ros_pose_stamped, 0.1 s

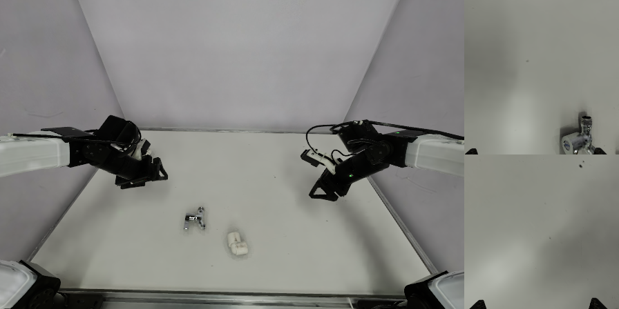R 293 -256 129, 26 36 -90, 78 -63 -2, 71. L 307 242 130, 39 -31 -87, 3 -94 35, 77. Camera -91 4 590, 75 0 -66, 2 -100 2
right_pose: {position: {x: 0.2932, y: -0.2558, z: 0.1287}, orientation: {x: -0.880, y: -0.416, z: -0.201, w: 0.109}}
right_gripper: {position: 0.0714}
left_pose: {position: {x: 0.3070, y: 0.2418, z: 0.1302}, orientation: {x: 0.965, y: 0.051, z: 0.191, w: 0.171}}
left_gripper: {position: 0.0774}

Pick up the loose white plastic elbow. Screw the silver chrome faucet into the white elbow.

right_pose: {position: {x: 0.2763, y: -0.2021, z: 0.1102}, orientation: {x: -0.918, y: -0.343, z: -0.184, w: 0.070}}
right_gripper: {position: 0.0701}
left_pose: {position: {x: 0.3023, y: 0.2071, z: 0.1343}, orientation: {x: 0.980, y: 0.067, z: 0.140, w: 0.123}}
left_gripper: {position: 0.0764}
